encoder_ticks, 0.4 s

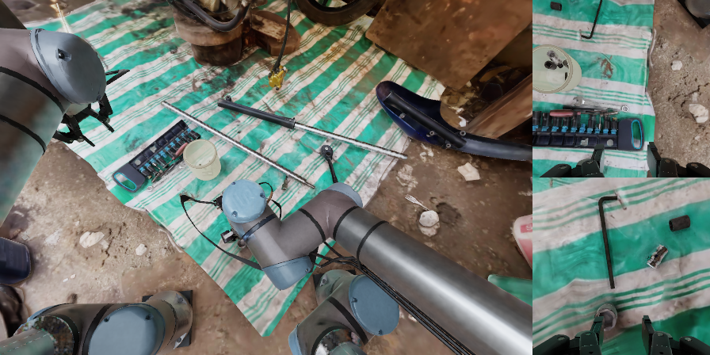R joints 120 -106 139 -124 -90 -172, 208 12 103, 1 0 -100, 39 -92 0, 42. L joints 84 -99 102 -93 -90 -53, 436 350 308, -1 0 -100, -75 66 1, 48. Camera 82 11 766, 41 -11 -91, -11 -99 7
3411,847,3628,637,1020,86,42,3007,925,3212,991,1020,1440,48

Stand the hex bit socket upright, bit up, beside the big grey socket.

3356,829,3612,671,1021,31,42,3007,925,3212,991,1020,1440,48
